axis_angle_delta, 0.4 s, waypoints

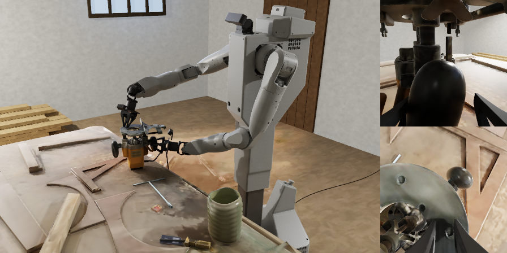R 673 -315 266, 36 35 -86, 69 -73 0, 21. L 520 -279 143, 93 -32 18, -33 -95 0, 66. Camera 1022 1690 990, -33 -88 -34, -94 35 0

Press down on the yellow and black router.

right position: 0.2 -0.1 -0.6; rotation: -0.99 0.02 0.11 0.5; gripper: 2.0
left position: -2.5 0.3 0.4; rotation: -0.33 -0.47 -0.81 2.3; gripper: 7.0
